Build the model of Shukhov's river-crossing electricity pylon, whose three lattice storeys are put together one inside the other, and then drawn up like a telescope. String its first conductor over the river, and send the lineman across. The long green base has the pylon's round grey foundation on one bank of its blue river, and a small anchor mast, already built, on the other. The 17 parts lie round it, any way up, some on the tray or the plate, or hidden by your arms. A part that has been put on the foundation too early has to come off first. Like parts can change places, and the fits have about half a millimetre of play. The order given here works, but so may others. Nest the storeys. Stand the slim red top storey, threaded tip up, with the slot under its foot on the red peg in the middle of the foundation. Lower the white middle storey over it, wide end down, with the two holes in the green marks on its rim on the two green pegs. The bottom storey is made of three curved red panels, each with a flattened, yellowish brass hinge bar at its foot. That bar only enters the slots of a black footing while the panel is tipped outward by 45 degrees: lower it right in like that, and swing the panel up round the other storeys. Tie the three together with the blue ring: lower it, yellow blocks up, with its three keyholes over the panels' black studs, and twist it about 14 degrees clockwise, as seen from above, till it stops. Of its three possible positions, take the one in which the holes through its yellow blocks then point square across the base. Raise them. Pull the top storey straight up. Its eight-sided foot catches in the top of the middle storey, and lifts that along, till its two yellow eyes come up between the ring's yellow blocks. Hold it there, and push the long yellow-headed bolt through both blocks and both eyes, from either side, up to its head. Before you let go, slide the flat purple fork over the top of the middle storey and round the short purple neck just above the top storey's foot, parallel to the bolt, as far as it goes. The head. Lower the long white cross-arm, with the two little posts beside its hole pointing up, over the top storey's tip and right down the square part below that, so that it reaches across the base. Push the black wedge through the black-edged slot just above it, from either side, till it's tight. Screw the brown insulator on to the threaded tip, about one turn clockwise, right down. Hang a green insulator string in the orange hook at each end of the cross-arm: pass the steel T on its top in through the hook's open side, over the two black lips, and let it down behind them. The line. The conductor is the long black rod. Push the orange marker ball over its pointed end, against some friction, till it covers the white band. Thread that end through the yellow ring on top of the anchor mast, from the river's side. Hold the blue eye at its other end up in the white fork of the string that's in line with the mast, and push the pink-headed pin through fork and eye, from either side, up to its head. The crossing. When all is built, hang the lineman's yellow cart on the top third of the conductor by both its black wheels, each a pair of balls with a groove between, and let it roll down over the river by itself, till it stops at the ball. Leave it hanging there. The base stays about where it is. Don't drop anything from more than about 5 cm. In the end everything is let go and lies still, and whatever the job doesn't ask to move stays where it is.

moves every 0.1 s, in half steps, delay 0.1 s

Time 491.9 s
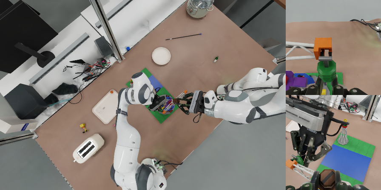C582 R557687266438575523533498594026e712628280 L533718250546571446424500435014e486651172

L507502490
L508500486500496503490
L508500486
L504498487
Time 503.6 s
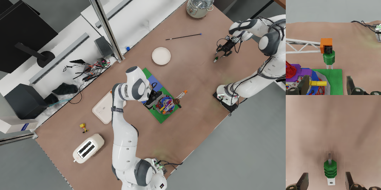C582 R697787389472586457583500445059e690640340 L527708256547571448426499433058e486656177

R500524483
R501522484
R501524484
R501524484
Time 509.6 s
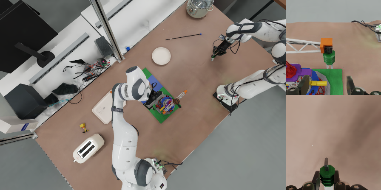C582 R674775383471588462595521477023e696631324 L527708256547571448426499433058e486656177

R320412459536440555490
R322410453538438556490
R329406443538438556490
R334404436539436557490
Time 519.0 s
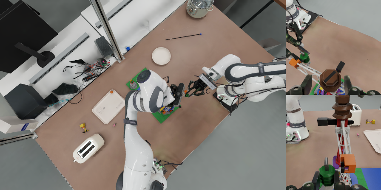C582 R582711278436551443433499574023e730630297 L555685265561577480470499405051e497641163

L511510494506504500500
L513512493506504500500
L510508496506504500500
L507504496506504500500
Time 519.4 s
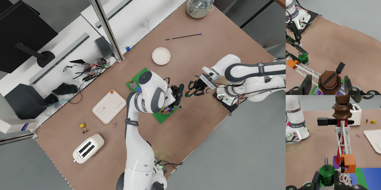C582 R582711278436551443433499574023e730630297 L557687265561577480470499405051e497640161

L503500497506504500500
L501496499506504500500
L500496500506504500500
L500496500506504500500
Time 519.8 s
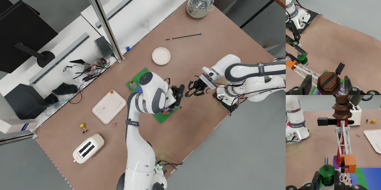C582 R582711278436551443433499574023e730630297 L557687264560577480470499405051e498639161

L500496500
hold
hold
hold
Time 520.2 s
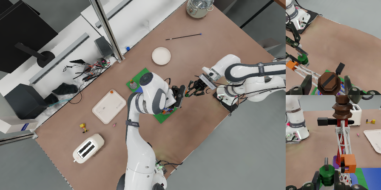C582 R582711278436551443433499574023e730630297 L557687264560578481468501405051e498639160

hold
L501500501499500499460
L501500501499500499460
L501500501499500499460
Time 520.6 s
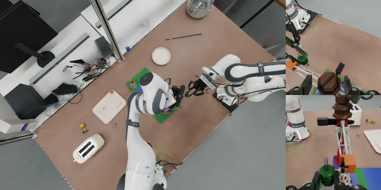C582 R582711278436551443433499574023e730630297 L557687264560578481468501405036e498639160

L501500501500500500464
L501500501500500500474
L501500501500500500474
L501500501500500500474
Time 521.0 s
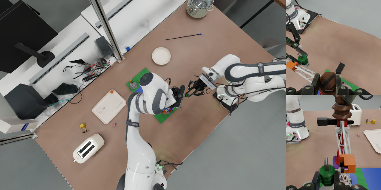C582 R582711278436551443433499574023e730630297 L557687264560578481468501405025e498639160

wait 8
R497500506
R496500510499500501490
R493500513
R492500517497500503490
R490500519
R490500519497498506490
R493498513497496506490
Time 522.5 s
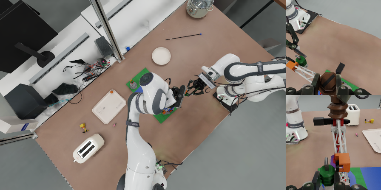C582 R581711280435551443434500575023e729629297 L557687264560578481468501405026e498639160

R494498509497496506490
R496498504497496506490
R499496501500496506490
R499496501500496506490
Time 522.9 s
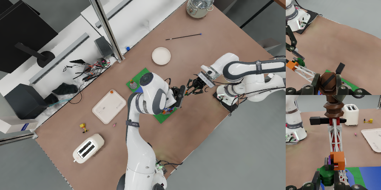C582 R580711281435551443434501575023e728629297 L557687264560578481468501405026e498639160

R499496501499496507490
R499496501499496504490
R500496503
R497498503
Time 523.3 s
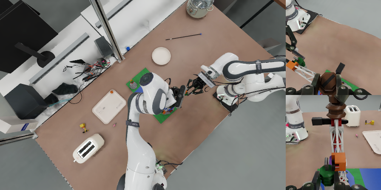C582 R581711281436550442433499574023e728629298 L557687264560578481468501405026e498639160

hold
hold
hold
hold
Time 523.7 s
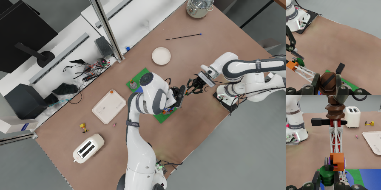C582 R580711281435549441433499574023e727629297 L557687264560578481468501405026e498639160

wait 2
R499500501
R496500504
R493502507
R490502510
R492502509
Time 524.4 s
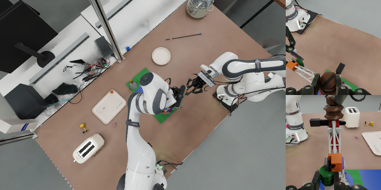C582 R580711282435549442433499574023e727629297 L557687264560578481468501405026e498639160

R494502506
R499502504
hold
hold
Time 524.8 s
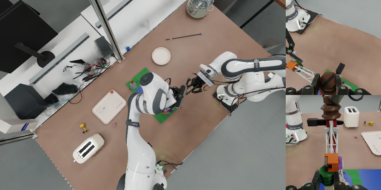C582 R579711282435549442433499574023e725628297 L557687264560578481468501405026e498639160

hold
R500502503
R499504504
R496504507
R493504510
R490504513
R490506513
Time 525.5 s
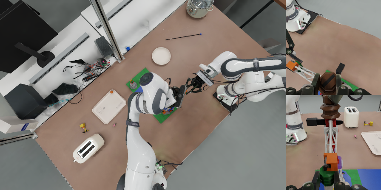C582 R578711283435549442433499574023e725628297 L557687264560577481469501405026e498639160

R493510507
R497514503
R500516500
R501516499
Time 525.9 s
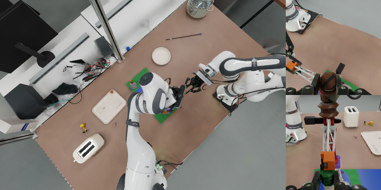C582 R578712284436549441432499574023e723628298 L557687265560577481469501405025e498639160

R501512499
R503510500
R503508500
R503508500
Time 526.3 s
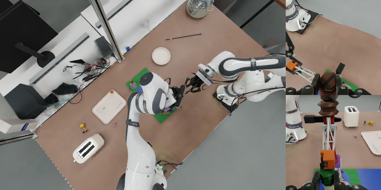C582 R578713284435549441432499574023e723628298 L557687265560578481469501405025e498639160

R503508500
R503508500
R503508500
R503508500
R503506500
R503506500
R503506500
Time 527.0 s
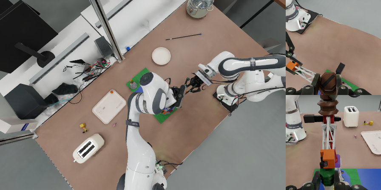C582 R578713284435549441433499574023e722628298 L557687265560578481469501405025e498639160

R503506500
R503506500
R503504500
R503504500
R503504500
R503502500500500500534
R501500501500500500534
R501500501500500500534
R500496500500500500525
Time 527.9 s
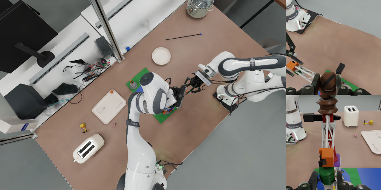C582 R578715284436549441433500574044e722628298 L558687264560578481468501405025e498639160

R509482508500500503513
R519470518
R530462526
R540454531
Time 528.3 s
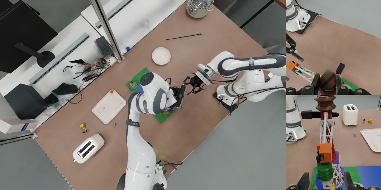C582 R578715286435549442433500575057e723628298 L558687264560578481468501405025e498639161

R550448529
R554448525
R554452519
R548458513
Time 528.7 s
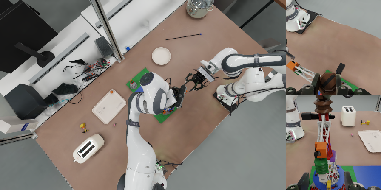C582 R581711291434549443433498574057e727629298 L558687264560578481468501405025e498639161

R543464508 L496500499499502499490
R538468506 L496500499499504499490
R535472507 L496500499499506499490
R535472507 L497500500500506500490
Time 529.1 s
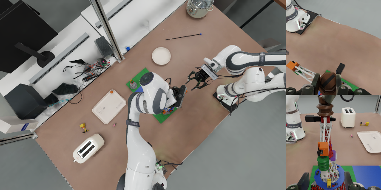C582 R585708293434548442433497574057e732630297 L557687264560577480467501406025e498640161

R537472508 L499500499500508500490
R534472505 L501500499499506501490
R531474502 L501500499499510501490
R527478498 L504500499499514501490
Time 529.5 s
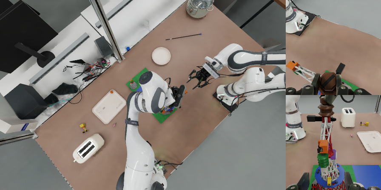C582 R586707295434548442433497574057e734631296 L557687264560577479465501406025e497641162

R525480497 L504500499499512501490
R524482495 L504500499499510501490
R520482497 L504502499500502500490
R516486498 L506502497500496500490
